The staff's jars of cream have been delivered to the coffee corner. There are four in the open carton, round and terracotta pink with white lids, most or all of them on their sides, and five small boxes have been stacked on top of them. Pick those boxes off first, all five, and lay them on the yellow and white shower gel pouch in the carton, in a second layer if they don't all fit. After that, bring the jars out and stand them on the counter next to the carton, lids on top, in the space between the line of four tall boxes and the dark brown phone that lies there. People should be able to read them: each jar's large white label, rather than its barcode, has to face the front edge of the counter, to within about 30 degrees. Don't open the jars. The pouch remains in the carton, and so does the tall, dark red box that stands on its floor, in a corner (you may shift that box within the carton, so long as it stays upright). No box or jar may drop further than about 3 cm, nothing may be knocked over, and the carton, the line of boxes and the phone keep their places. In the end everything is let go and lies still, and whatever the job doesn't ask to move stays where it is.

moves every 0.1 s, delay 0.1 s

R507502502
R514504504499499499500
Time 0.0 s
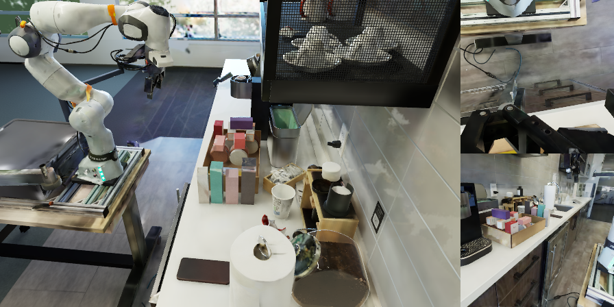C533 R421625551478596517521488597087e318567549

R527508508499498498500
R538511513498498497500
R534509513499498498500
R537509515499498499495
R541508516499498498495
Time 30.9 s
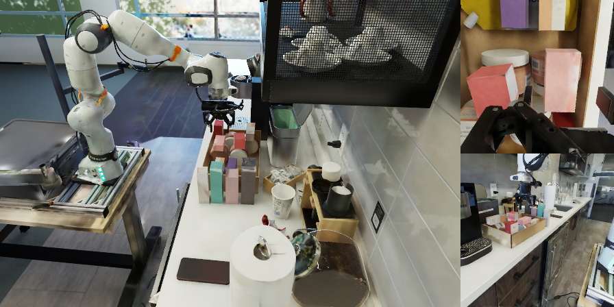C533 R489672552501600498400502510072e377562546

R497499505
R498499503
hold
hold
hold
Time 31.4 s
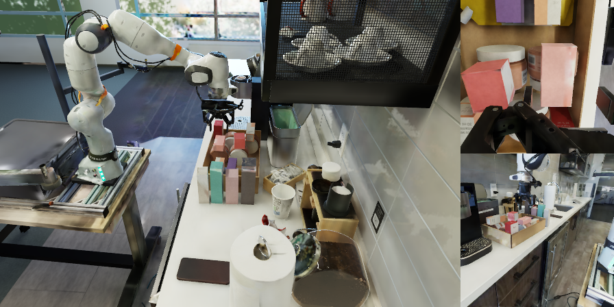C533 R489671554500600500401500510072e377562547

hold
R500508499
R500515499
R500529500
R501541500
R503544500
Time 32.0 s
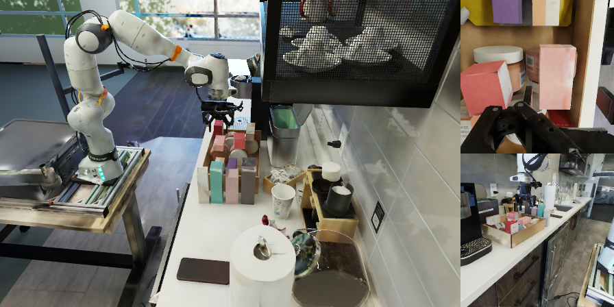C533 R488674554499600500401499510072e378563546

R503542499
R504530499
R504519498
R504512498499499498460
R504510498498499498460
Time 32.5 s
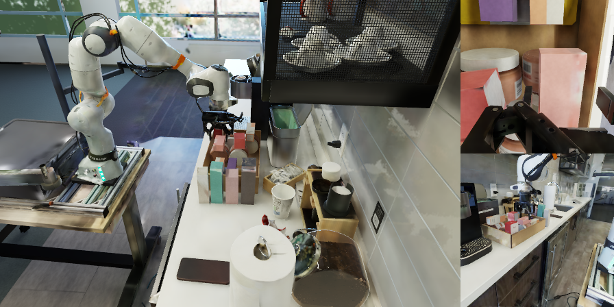C533 R488685554498600502401498510071e383564546

R504509498498499498460
R504509498498499498460
R504509498498499498460
R503509498498499498460
R502504494499500498460
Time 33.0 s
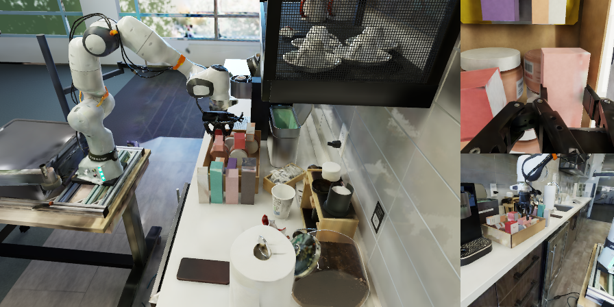C533 R488685554498600501400498510042e383564545

R501498491499500499460
R500494477499500499460
R500490464
R500487454
R499486448
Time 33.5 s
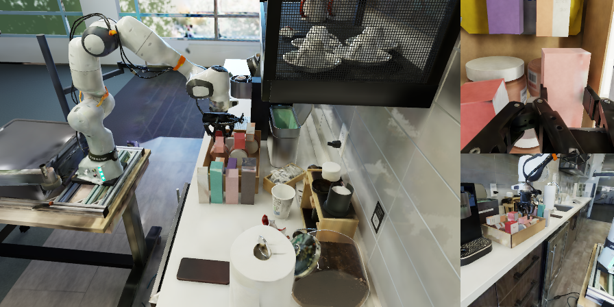C533 R489684549499600500400499510042e383564545

R499486451
R498489452
R499492456
R499494460500498501490
R500494473
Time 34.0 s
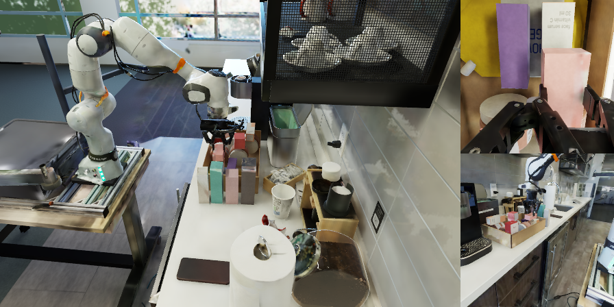C533 R489683530500600499400500510042e382564542

R501500480
R501505485
R502508486
R503509486
R504507487
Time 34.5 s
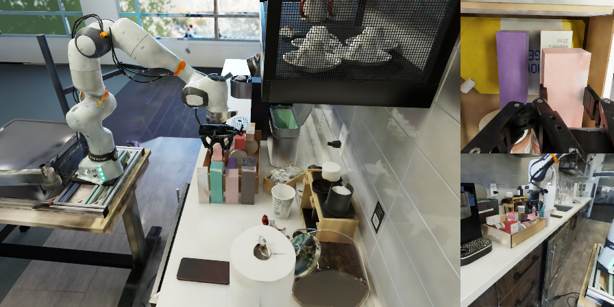C533 R488685523499600499400499509042e383565540

R506506490
R507506492
R507506494
R506507495
R506506495
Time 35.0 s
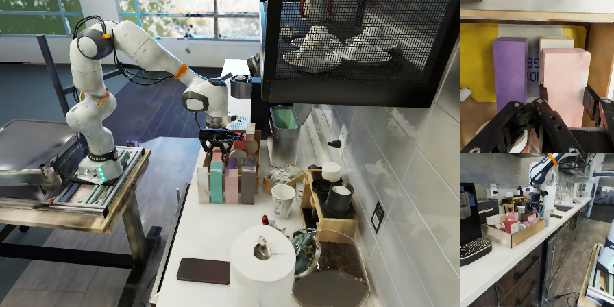C533 R487688521499600500400499509042e385565539

R505503495
R505501495
R505500495
R505500495
R505500495
R505500495
R504500495
R504501496
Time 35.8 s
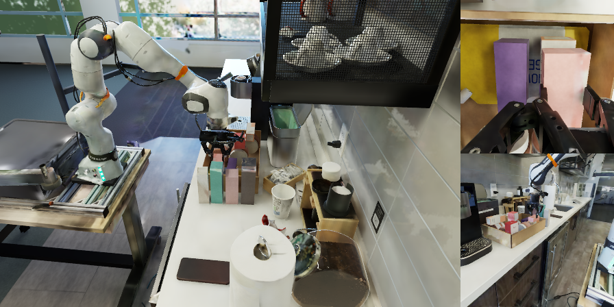C533 R488689521499600500400499509042e386566539

R503501498
hold
hold
hold
hold
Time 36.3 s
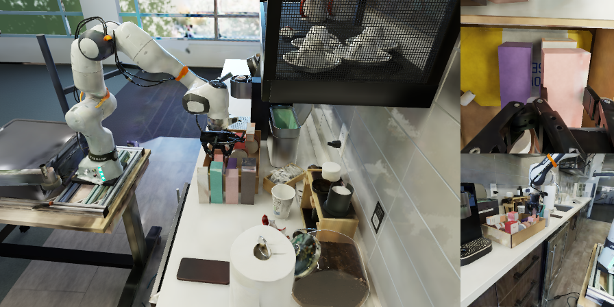C533 R489689520500600500400500508042e386566538

hold
R500500501501500500514
R499500501501500500510
R499500501501500500510
hold
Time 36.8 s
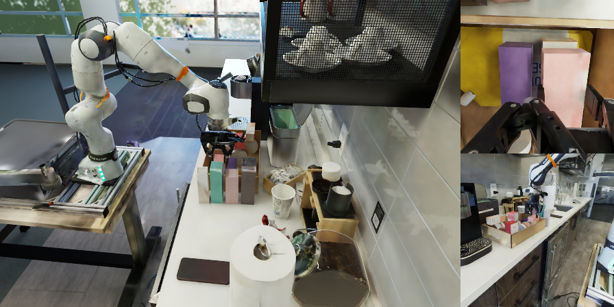C533 R489689520500600500400500508050e386566538

R499499502
R499498502
R499498502
R499498501
R499498501
R499498501
R499498501
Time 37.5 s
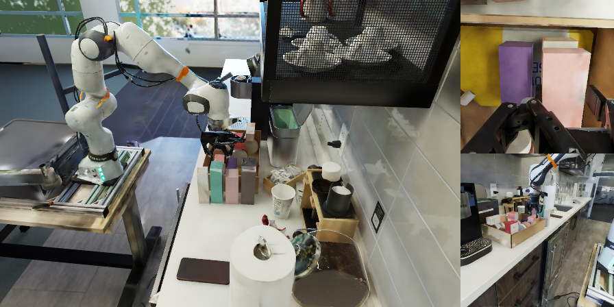C533 R489690520500600500400500508052e386566538

R499491501
R499483501
R501469505
R502457510
R510453525
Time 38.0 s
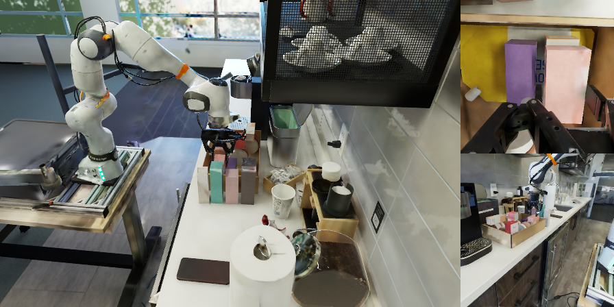C533 R490685520501600501400501508052e385566539

R517455537
R522469545499502501505
R524483547499503502505
R524494544499503502500
R518501528499503503500
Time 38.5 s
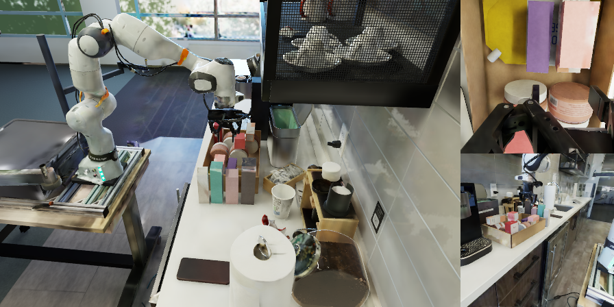C533 R498671534502600501400502507057e383565542

R519504525498503503500
R522504526498503503500
R526502532498503503500
R520502525497502503500
R521502527497502503506
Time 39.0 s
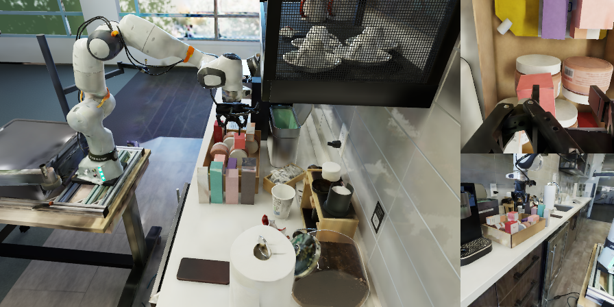C533 R505670547502600503400502507057e389567543

R523502528496502502506
R526502532496503502505
R521503524496502502500
R522503526496502502500
R524503527496503503500
